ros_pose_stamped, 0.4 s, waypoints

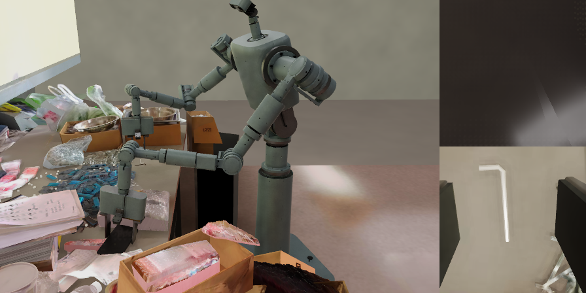R 529 -432 67, 0 1 -100, 99 -17 0, 46. L 708 289 26, 13 -6 -99, 86 -48 14, 87. Base. Head -6 55. Camera 792 1600 821, -31 -89 -34, -95 33 0
right_pose: {position: {x: 0.5290, y: -0.4321, z: 0.0668}, orientation: {x: -0.764, y: -0.645, z: -0.006, w: 0.005}}
right_gripper: {position: 0.0462}
left_pose: {position: {x: 0.7076, y: 0.2894, z: 0.0258}, orientation: {x: 0.860, y: 0.505, z: 0.040, w: 0.059}}
left_gripper: {position: 0.0874}
base: {forward: 0.0000, left: 0.0000, turn_left: 0.000}
head: {pan: -0.105, tilt: 0.957}

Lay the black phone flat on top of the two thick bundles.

right_pose: {position: {x: 0.5289, y: -0.4322, z: 0.0668}, orientation: {x: -0.764, y: -0.645, z: -0.006, w: 0.004}}
left_pose: {position: {x: 0.7094, y: 0.2872, z: 0.0217}, orientation: {x: 0.863, y: 0.504, z: 0.027, w: 0.037}}
left_gripper: {position: 0.0880}
head: {pan: -0.104, tilt: 0.957}
